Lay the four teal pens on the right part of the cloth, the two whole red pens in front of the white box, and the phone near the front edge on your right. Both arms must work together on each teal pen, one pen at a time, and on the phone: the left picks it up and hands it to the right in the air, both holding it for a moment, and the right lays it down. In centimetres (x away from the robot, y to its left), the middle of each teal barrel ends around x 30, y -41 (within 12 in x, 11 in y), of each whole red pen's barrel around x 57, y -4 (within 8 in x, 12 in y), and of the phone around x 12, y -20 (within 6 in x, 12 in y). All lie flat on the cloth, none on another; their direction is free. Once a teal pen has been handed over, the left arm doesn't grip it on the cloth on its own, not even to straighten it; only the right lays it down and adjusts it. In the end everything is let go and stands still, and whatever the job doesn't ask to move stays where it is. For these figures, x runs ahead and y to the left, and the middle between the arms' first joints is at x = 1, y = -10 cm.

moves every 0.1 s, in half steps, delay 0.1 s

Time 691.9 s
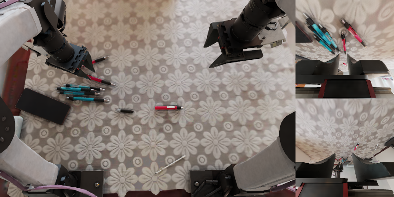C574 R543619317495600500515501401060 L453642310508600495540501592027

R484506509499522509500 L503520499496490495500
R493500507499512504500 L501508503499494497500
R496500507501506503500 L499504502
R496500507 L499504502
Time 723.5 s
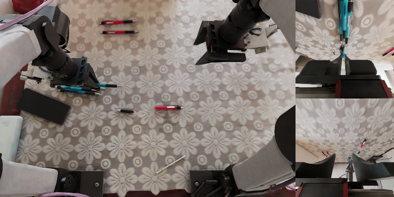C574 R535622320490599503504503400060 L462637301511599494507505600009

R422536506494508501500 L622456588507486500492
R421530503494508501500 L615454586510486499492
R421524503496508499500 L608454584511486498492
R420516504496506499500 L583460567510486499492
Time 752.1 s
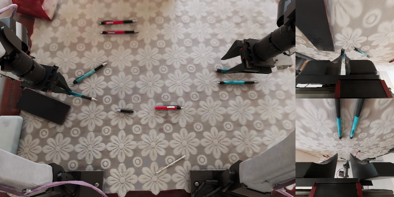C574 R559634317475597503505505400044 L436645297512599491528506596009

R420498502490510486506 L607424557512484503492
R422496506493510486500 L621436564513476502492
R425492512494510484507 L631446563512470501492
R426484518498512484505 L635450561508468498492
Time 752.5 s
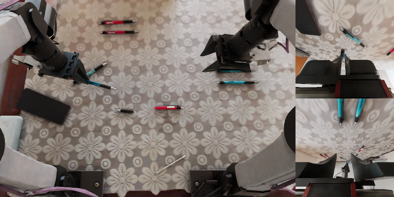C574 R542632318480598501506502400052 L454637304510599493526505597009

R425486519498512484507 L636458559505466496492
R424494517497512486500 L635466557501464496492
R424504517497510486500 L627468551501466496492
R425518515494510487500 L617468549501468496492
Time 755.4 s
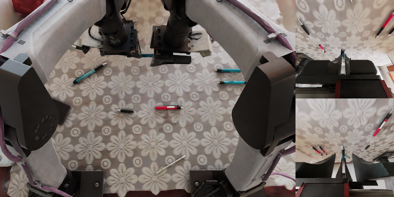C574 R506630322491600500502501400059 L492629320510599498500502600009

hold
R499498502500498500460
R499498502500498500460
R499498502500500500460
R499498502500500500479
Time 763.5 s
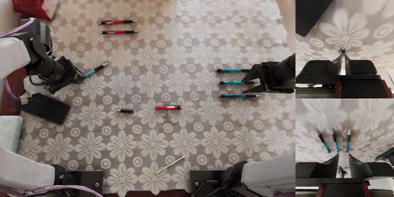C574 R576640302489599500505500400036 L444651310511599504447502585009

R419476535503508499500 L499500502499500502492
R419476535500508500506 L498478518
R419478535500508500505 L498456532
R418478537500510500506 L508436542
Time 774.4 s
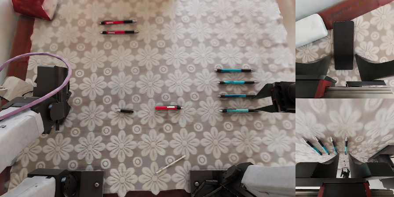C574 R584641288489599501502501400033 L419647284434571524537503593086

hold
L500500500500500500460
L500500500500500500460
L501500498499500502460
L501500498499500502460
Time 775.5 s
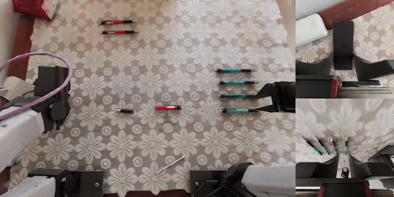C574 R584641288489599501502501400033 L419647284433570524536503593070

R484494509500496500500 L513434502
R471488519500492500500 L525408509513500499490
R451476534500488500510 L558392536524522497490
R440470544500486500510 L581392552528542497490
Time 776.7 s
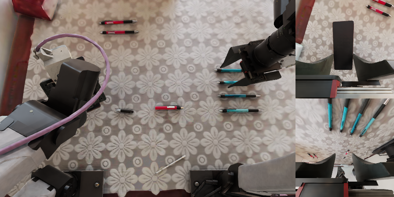C574 R556626306488599500529503404061 L455628295476571566594500534070

R432486548493486503510 L603486525501604506490
R432486548493486503507 L608486526501606503490
R433488549493486503510 L614480530504608501490
R432490548493484503506 L621466535507610497490
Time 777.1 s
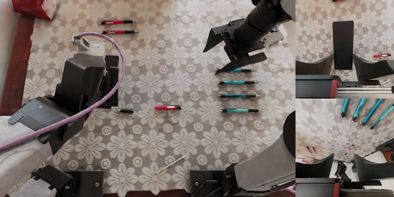C574 R544620314487599498539503408073 L469631298507575566599503486070

R430490547494484501510 L625452543513610492490
R427492548494484501507 L627446544513610487490
R424502531494488501507 L614448538513600487490
R420514516494490501500 L600450533514588486490
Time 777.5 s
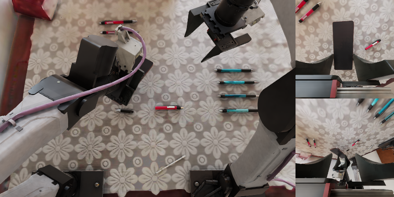C574 R531614322486599497549504413084 L486631303538577551580501439070

R426526492491496499500 L575452524514568486490
R434532480491500499500 L560452521514552486490
R463534483489504498500 L541454518514534486490
R487532487489506498500 L531454518514522486490
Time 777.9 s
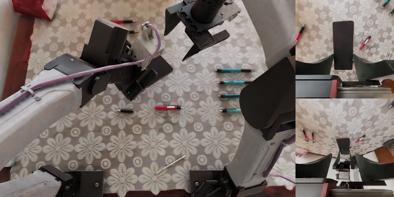C574 R518614321486599496554504416086 L496630304553577536558499418070

R503526492491506499500 L523456516513514487490
R506524494492504497500 L521458516512510486490
R506522494494504498500 L521458516511508488490
R508520496494504498500 L521458516511508488490
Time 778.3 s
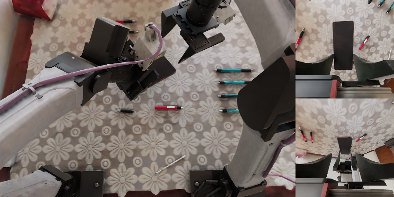C574 R517615320486599494553503415086 L497630304555576534553499416070

R508516496494502498500 L516464516509506489490
R504508498 L509476508507504493490
R501508498 L503484507506502494490
R501508498 L499486504
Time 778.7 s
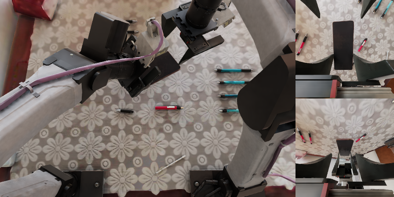C574 R517617319486599493552501415086 L500627305559573534551499414070

R503506499 L499488502
R502504501 L500490500
R502504501 L500492500
R502504501
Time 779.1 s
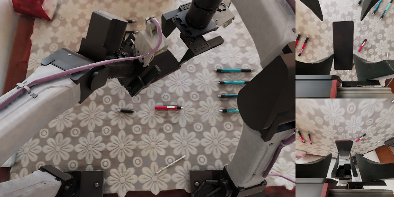C574 R517617319486599493552501415086 L500625306560572535550500414070

R502504501
R502504501
R502504501
hold
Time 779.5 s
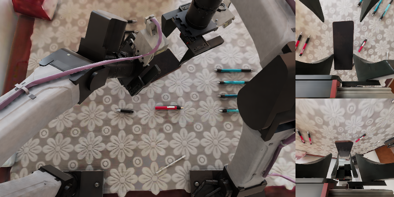C574 R517617319486599492552501415086 L500625306560571536550501414070

hold
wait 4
R483514489501500498500
R468528476502502497500
R460538466
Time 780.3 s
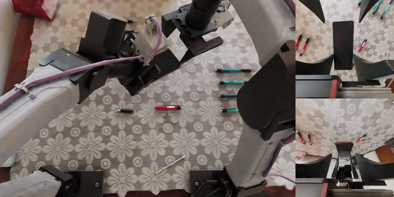C574 R517620319486599492552500414086 L500625306560571536550501414070

R451526458
R464506471508502498500
R476494482510504499500
R484494492512502501500
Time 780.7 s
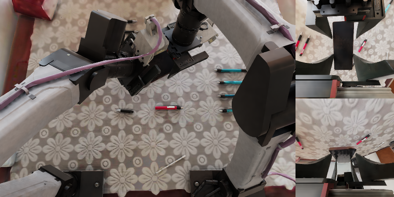C574 R511629314488599489552496415086 L500625306560571536550501414070

R487498494510502499500
R490490493508500498500
R492482494508500498500
R493480496510500499500
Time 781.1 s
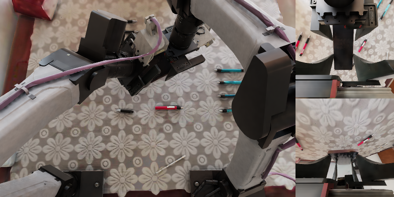C574 R509632314488599489551497414086 L500625306560571536550501414070

R495480497510500499500
R495478497508500498500
R495476497510498499500
R494478498507498500500
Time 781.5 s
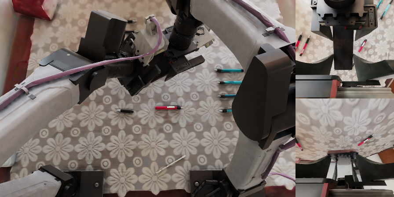C574 R509632314488599491551498414086 L500625306560571536551501414070

R498486499
R500496500501500498460
R500500500500500500460
R500500500500500500460
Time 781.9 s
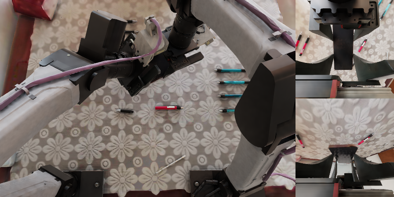C574 R509629314488599493551500414072 L500625306560571536551501414070

R501500498500500500460
R500500500500500500460
hold
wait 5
L500500500499500502518
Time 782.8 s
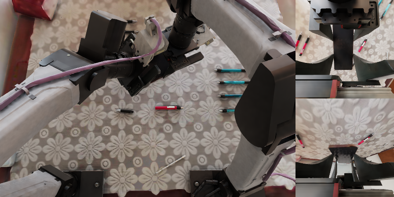C574 R509629314488599493551500414072 L500625306560571536551501414070

L500500500499500502518
L500500500500500500516
hold
R495498497
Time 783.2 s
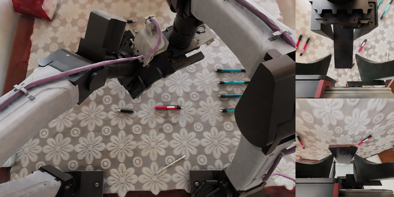C574 R509630314490599494551500414072 L500624306560571536551501414086

R497498498
R497498498 L500504500
R497498498 L491488496
R496498499 L482472491
R496498499 L466456487
R497496501 L455440492
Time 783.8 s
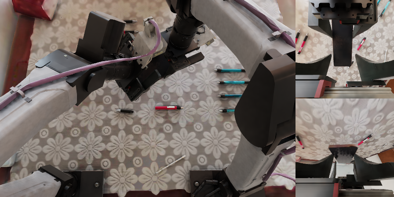C574 R509630314489599493551500414072 L497624304559573534551499414086

R504502479501502503490 L436432488508502496500
R511508459501504503490 L421428481508504496500
R521516425499510502490 L415430480508506496500
R527518405500512500490 L420430483512510493500
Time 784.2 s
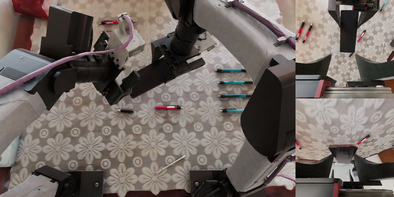C574 R510632309488599493550500413072 L484616299557575535555498416086

R531522388499516502490 L440442489512512493500
R532526387499516502490 L458452491512512493500
R532530387499518502490 L482466498509512494500
R532532387497518501490 L498474503509512494500
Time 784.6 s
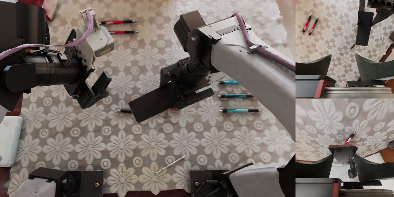C574 R516635290487599495544501410072 L472610296557574536555499416087

R525536404497516501490 L506480506506510494500
R520538422497514501490 L505484503505506496500
R515546445497510501490 L504486505503504495500
R513550456496506499490 L502486504
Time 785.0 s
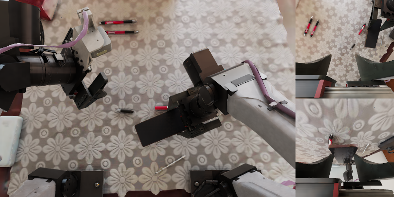C574 R521641273485599497538502408072 L472608296559572536552500414087

R509550468 L502488504
R509548472 L503494502
R504538483
R501532491
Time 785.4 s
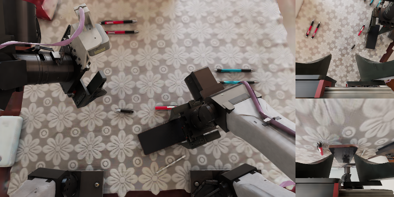C574 R522649268485599496536502407072 L472607296561571536551500414087

R499520497
R502516494
R503514492493502496490
R503512495495502497490
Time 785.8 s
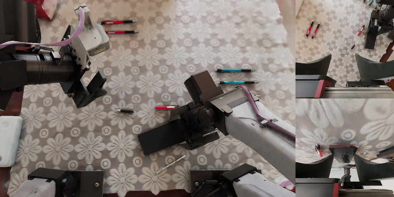C574 R522650268484599498536504407072 L473607296561570536550500414087

R503512495495502497490
R503512495495500497490
R503510495
R502506497
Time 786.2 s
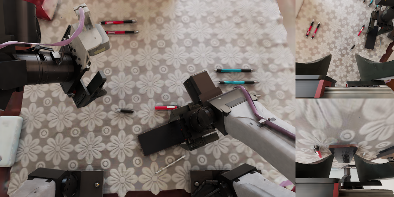C574 R522651267485599496536502407072 L473607296561570536550500414087

hold
hold
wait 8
R503502499498500499515
R503502499498500499515
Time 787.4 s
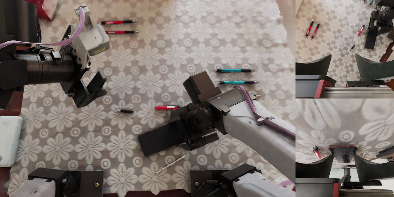C574 R522652267485599496536501407072 L473607296561571536551500414087

R503502499498500499514
R500500500500500500500
hold
hold
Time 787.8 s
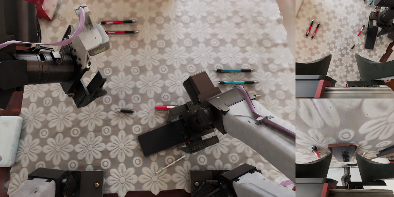C574 R521651266483598494536501407086 L473607296561571536551500414087

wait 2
R502498501502500497500
R502496501503500495500
R503496502503500495500
R504496505505502496500
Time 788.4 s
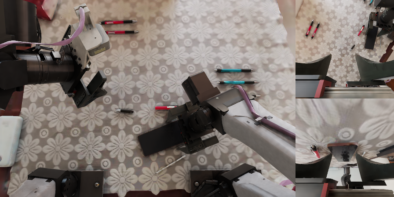C574 R521651266484598494536500407086 L473607296561571536551500414087

R503488514505502496500
R504478519505502496500
R499452526505500496500
R492428538508500498500
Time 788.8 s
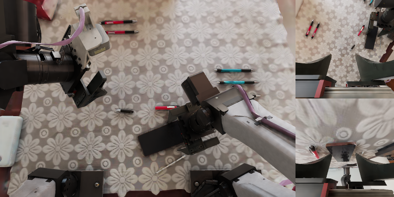C574 R522651265486599492536497407086 L473607296561571536551500414087

R514404562517500489500
R540390577524500478500
R572386594532498466500
R595390602537496459500
